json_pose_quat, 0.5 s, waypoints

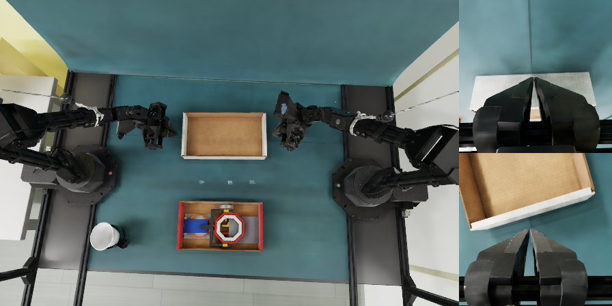R 163 -169 72, -2 52 -85, 96 -23 -16, 0. L 155 189 37, 0 -50 -87, 100 0 0, 0. Camera -151 -23 1026, 24 1 -97, 5 -100 0
{"right": {"position": [0.163, -0.169, 0.072], "rotation": [0.224, -0.767, -0.580, -0.156], "gripper": 0.000}, "left": {"position": [0.155, 0.189, 0.037], "rotation": [0.182, 0.682, 0.684, -0.182], "gripper": 0.000}}

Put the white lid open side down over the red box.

{"right": {"position": [0.162, -0.173, 0.068], "rotation": [0.262, -0.943, -0.199, -0.045]}, "left": {"position": [0.155, 0.189, 0.028], "rotation": [0.182, 0.676, 0.690, -0.184]}}
